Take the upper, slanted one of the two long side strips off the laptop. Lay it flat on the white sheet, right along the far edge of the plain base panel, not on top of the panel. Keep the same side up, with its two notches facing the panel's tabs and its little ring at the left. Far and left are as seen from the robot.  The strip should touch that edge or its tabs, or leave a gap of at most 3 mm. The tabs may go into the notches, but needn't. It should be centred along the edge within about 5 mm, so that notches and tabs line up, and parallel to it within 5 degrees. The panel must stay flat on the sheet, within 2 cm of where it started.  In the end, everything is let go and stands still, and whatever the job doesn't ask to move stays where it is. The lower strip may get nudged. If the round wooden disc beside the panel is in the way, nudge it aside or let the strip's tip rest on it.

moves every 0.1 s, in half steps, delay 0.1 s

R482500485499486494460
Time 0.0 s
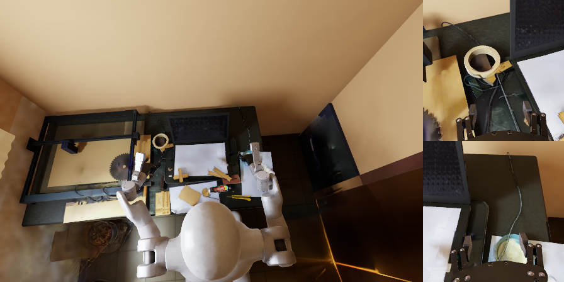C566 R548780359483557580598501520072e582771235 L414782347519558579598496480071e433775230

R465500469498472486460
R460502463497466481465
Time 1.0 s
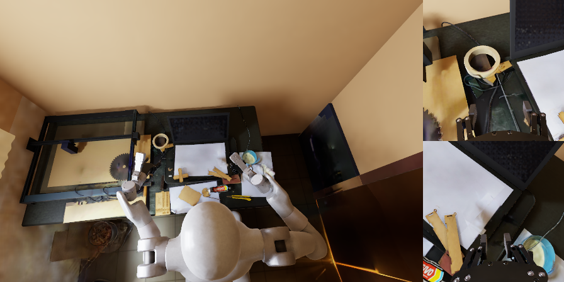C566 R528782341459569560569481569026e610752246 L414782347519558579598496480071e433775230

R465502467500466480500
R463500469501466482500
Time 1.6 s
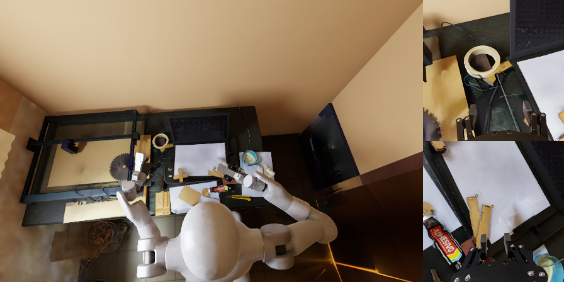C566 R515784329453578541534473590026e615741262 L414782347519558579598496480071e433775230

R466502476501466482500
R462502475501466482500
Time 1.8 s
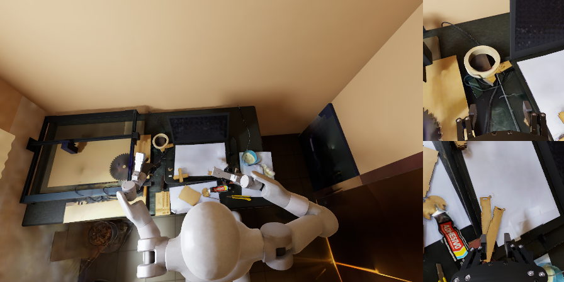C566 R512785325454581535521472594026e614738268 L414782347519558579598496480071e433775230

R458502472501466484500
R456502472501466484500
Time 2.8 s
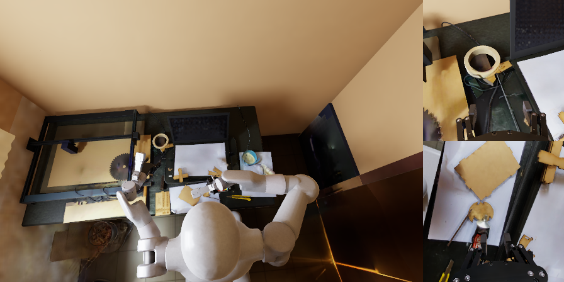C566 R493792308468595506456480587026e593727298 L414782347519558579598496480071e433775230

R456514472501464484500
R456516472501464484500
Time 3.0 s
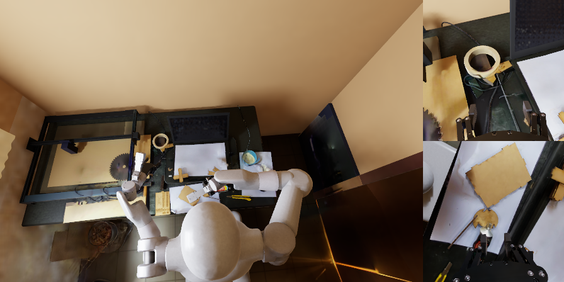C566 R489793305474596502444483581026e586725303 L414782347519558579598496480071e433775230

R458518472499464484500e414456542
R458520474499466484500e406452536
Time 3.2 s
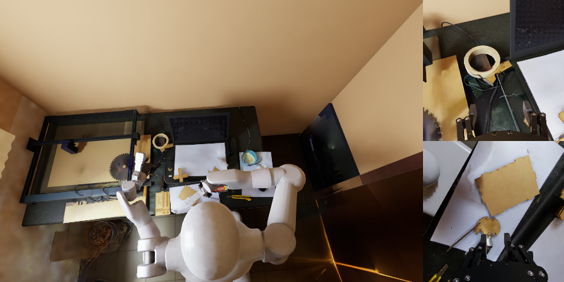C566 R486795302478597499436486575026e580723306 L414782347519558579598496480071e433775230

R457520480501466484500
R457524476501464484500
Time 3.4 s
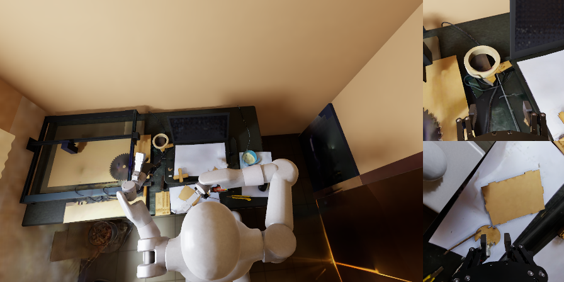C566 R481798299485599495424492565026e569718310 L414782347519558579598496480071e433775230

R458526474499464482500
R461528481500480490500e418476504
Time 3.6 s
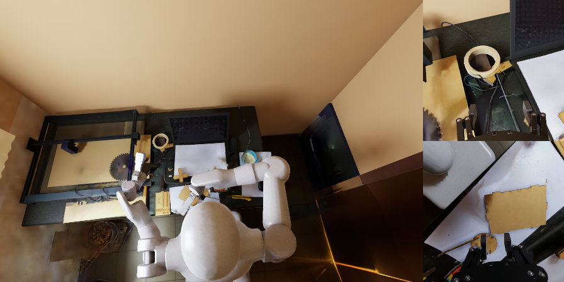C566 R477800296492599493416498555026e560716312 L414782347519558579598496480071e433775230

R463526490502494498500e445482501
R476522498
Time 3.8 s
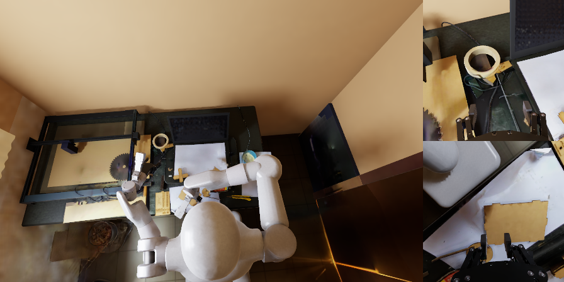C566 R473803294495600492414500550026e552715312 L414782347519558579598496480071e433775230

R481518493
R485516491
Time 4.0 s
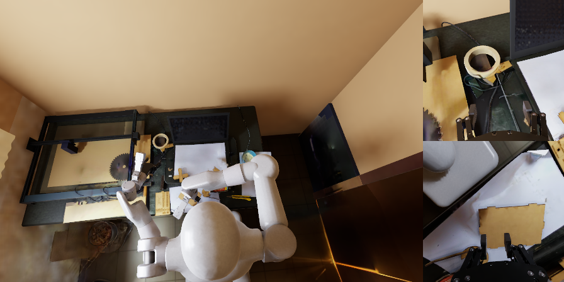C566 R471805295495600493413499550026e550714312 L414782347519558579598496480071e433775230

R487514494
R489512496e480496499
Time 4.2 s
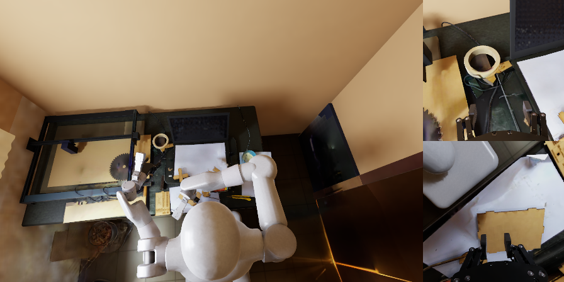C566 R469806294495600493413499550026e548715311 L414782347519558579598496480071e433775230

R489512496e480494499
R490510498
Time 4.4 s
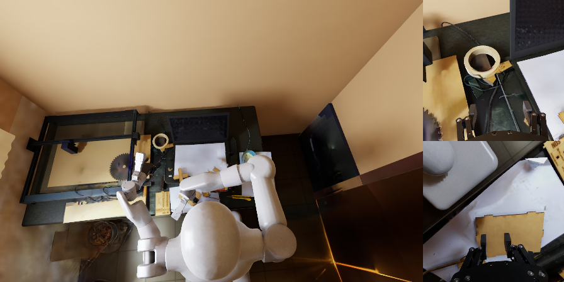C566 R468808293495600493413499550026e546715311 L414782347519558579598496480071e433775230

R488508498
R492506497
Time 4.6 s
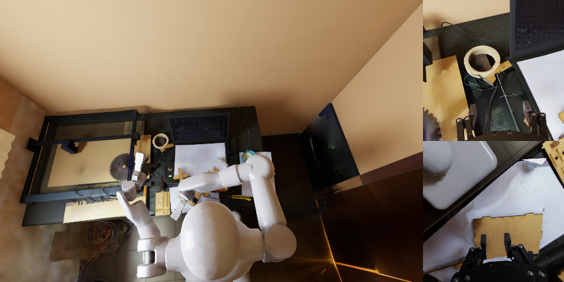C566 R467808293495600493413499550026e545715311 L414782347519558579598496480071e433775230

R496504497
hold
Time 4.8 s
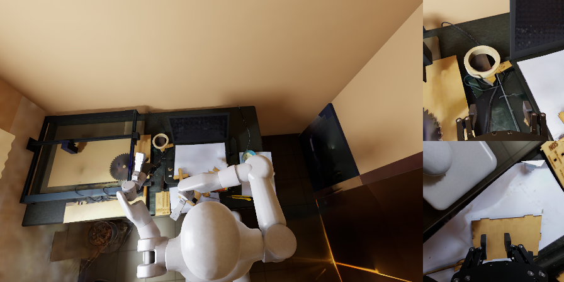C566 R467809293495600493413499550026e544715311 L414782347519558579598496480071e433775230

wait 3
R501502494498498498500
R500504488
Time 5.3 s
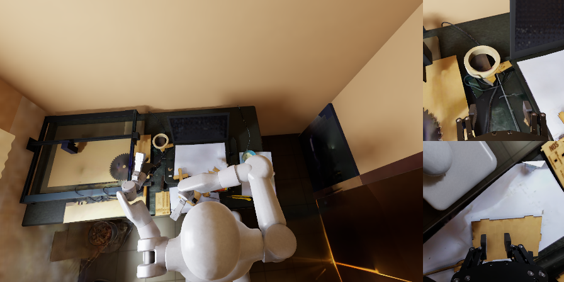C566 R467809293495600493413500550026e544716311 L414782347519558579598496480071e433775230

R500504488
R500506486
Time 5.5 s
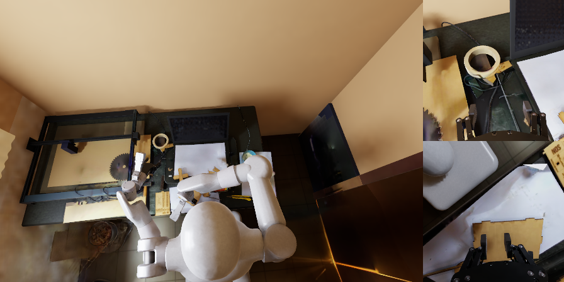C566 R467810292496600492413500549026e543716311 L414782347519558579598496480071e433775230

R499506484
R498506486
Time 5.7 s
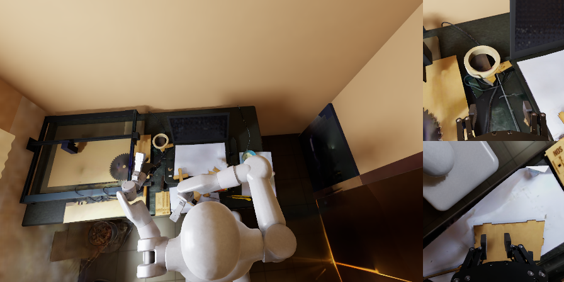C566 R466810291496600492413500549026e543716310 L414782347519558579598496480071e433775230

R500506486
R500506486
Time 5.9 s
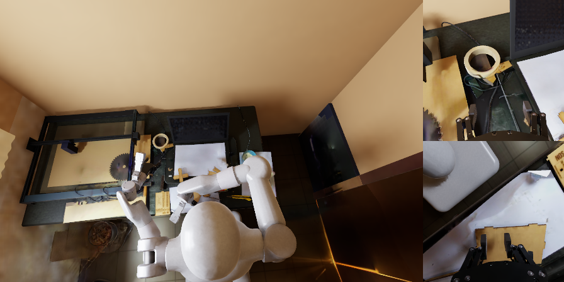C566 R466811290496600492413501549026e542717310 L414782347519558579598496480071e433775230

R500506486
R500506488
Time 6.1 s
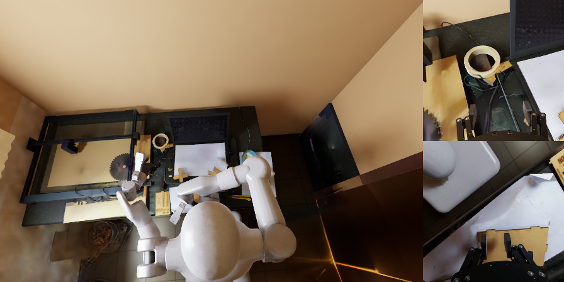C566 R466811289496600492413501549026e542717310 L414782347519558579598496480071e433775230

R500508488
R498508487
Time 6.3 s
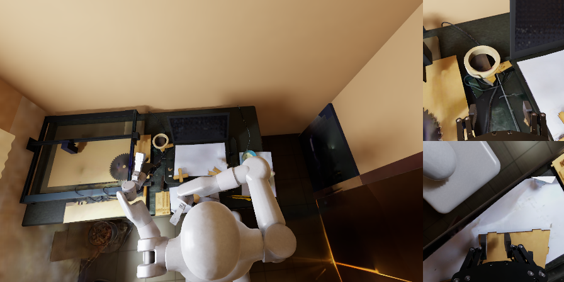C566 R466812287496600492413501549026e542718310 L414782347519558579598496480071e433775230

R500510490
R500510490
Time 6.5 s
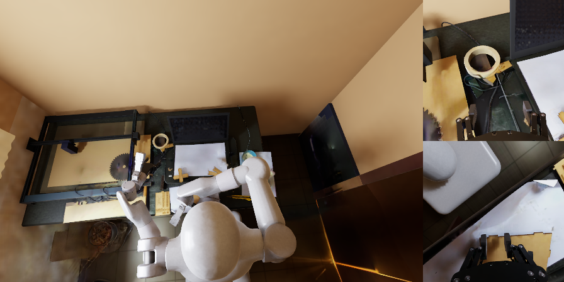C566 R466813286496600492413501549026e541719310 L414782347519558579598496480071e433775230

R499510492
R499512494
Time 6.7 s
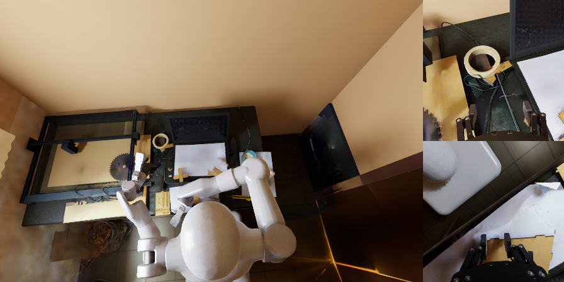C566 R466814285496600492413501549026e541719309 L414782347519558579598496480071e433775230

R501514496
R500512498e505520495
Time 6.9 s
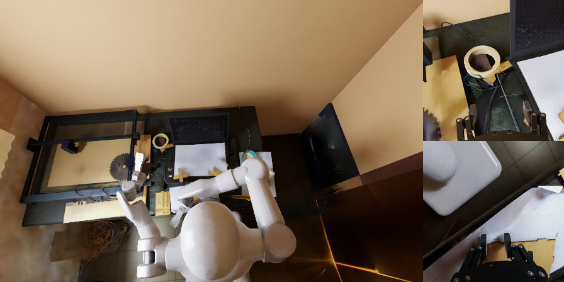C566 R466815285496600492413501549026e541720309 L414782347519558579598496480071e433775230

R500508500e505518497
R500504498
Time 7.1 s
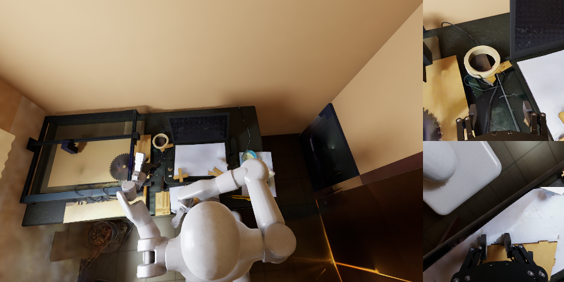C566 R466816284496600493413500548026e541722309 L414782347519558579598496480071e433775230

R501502504
R501502504
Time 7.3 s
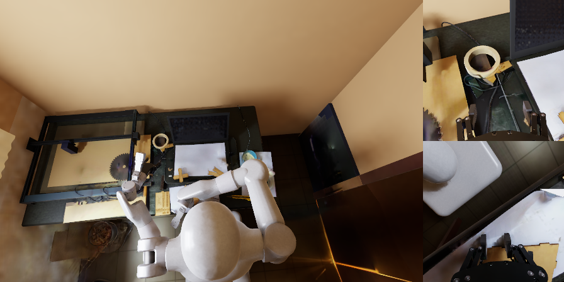C566 R466817284496600492413501549026e541723309 L414782347519558579598496480071e433775230

R501504504
R499504504
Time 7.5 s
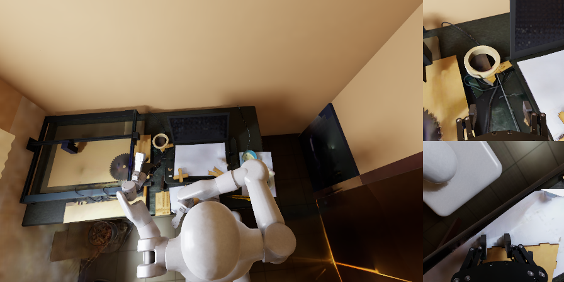C566 R466817284496600492413501549026e541723309 L414782347519558579598496480071e433775230

R501504504
R502504502
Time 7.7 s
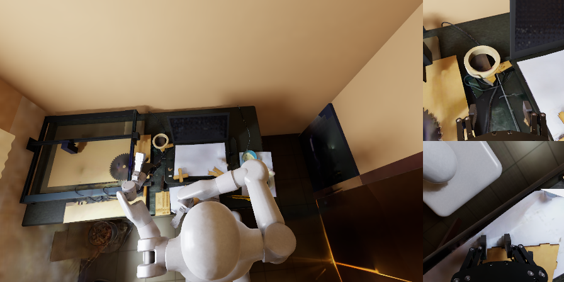C566 R466817284496600492413501549026e541723308 L414782347519558579598496480071e433775230

R502506502
R500500500
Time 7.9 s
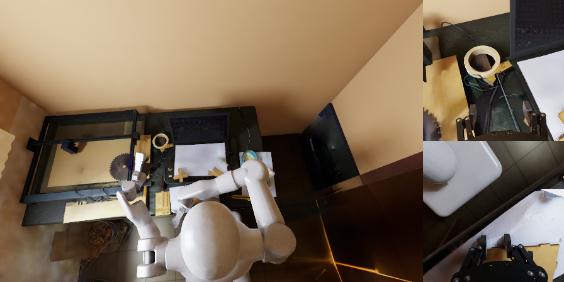C566 R466817284496600492413501549026e541723308 L414782347519558579598496480071e433775230

hold
R500498500
hold
R501498504
R503496509
R506496513
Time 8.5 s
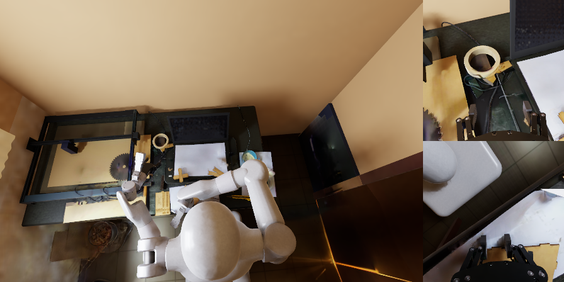C566 R466817284496600492413501549026e541723308 L414782347519558579598496480071e433775230

R507498517
R506498513
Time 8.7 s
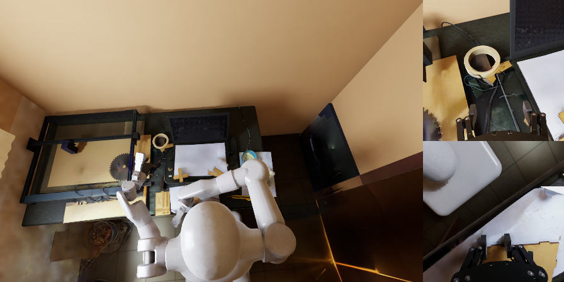C566 R466817285496600492413501549026e542723309 L414782347519558579598496480071e433775230

R503500507500500500495
R501500504500500500495
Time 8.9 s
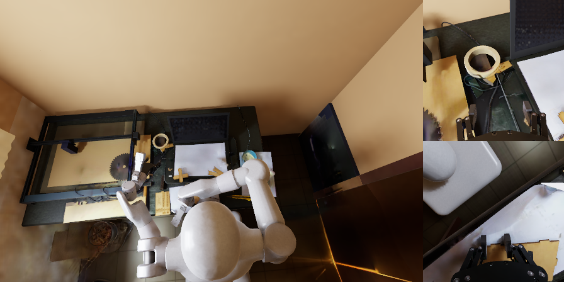C566 R467817286496600492413501549026e542723309 L414782347519558579598496480071e433775230

R501500504500502500490
R501500504500502500490
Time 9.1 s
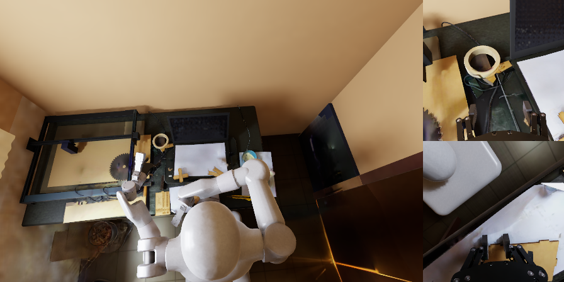C566 R467817286496600492412501548023e542723309 L414782347519558579598496480071e433775230

R501500504500500500490
R500500502500500500494
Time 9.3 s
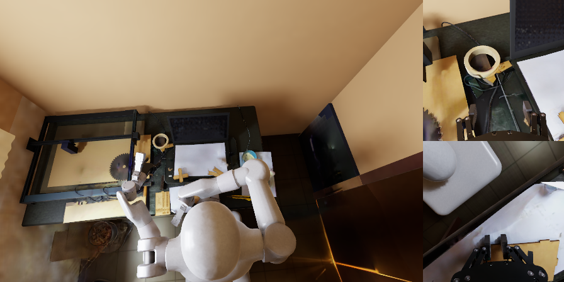C566 R467817286496600492413501549015e542723309 L414782347519558579598496480071e433775230

R500500502500500500495
R500500502500500500495
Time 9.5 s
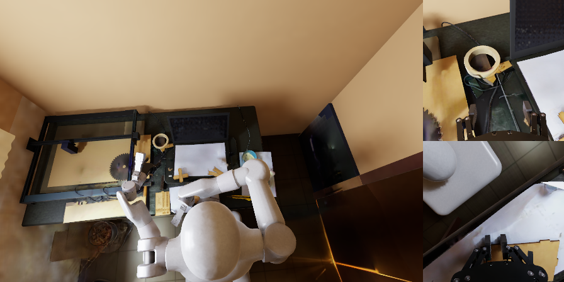C566 R467817286496600492413501549015e542722309 L414782347519558579598496480071e433775230

hold
R500500500500500500505
hold
R500498500
R500496500
R507498495500486500500
R512498490500476500500
R512500492500482500500
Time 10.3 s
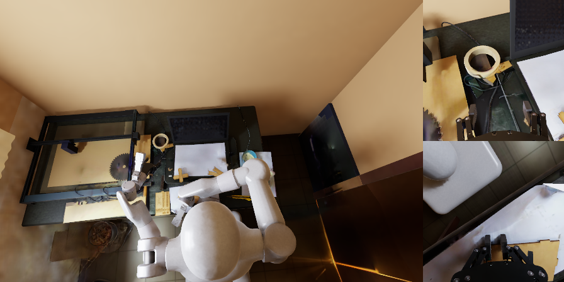C566 R467817286496600491410501543015e542722309 L414782347519558579598496480071e433775230

R509500493500484500500
R512500492500478500500
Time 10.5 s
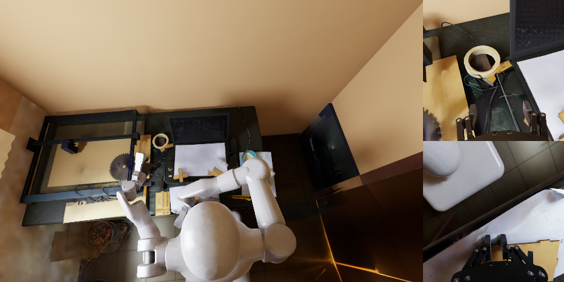C566 R468817285497600491407500538015e542721309 L414782347519558579598496480071e433775230

R511500494500480498500
R511500496500480498500
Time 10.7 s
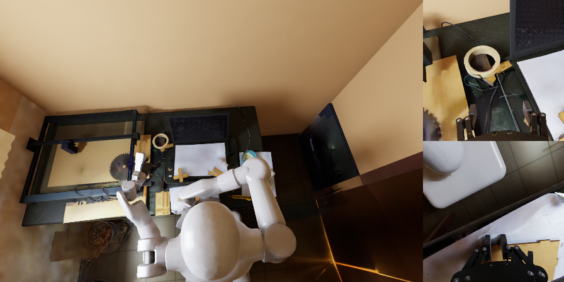C566 R469817284497600490405500531015e542720310 L414782347519558579598496480071e433775230

R512500492502474500500
R509500493502482500500
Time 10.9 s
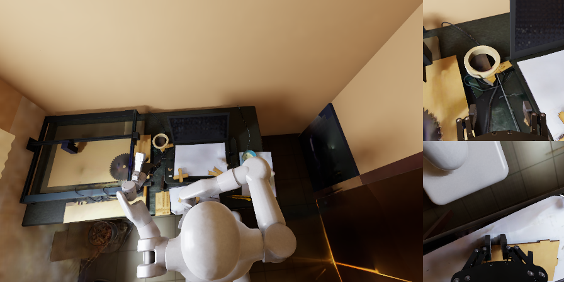C566 R470817284498600490403501523015e542719310 L414782347519558579598496480071e433775230

R505500495500494500500
hold
